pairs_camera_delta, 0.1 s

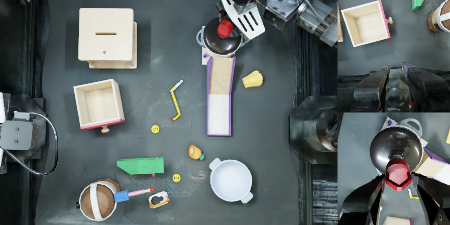R 158 -231 727, -2 7 100, 49 87 -5, 37. L -298 43 601, 33 7 94, -1 100 -7, 19. Camera 854, 1 -6 -100

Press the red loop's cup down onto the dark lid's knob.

R: position x=+2 y=+0 z=+9 rotation rx=+0.3 ry=+0.2 rz=+0.0 grip=-37 | L: position x=+0 y=+0 z=+0 rotation rx=+0.0 ry=-0.1 rz=+0.1 grip=-1
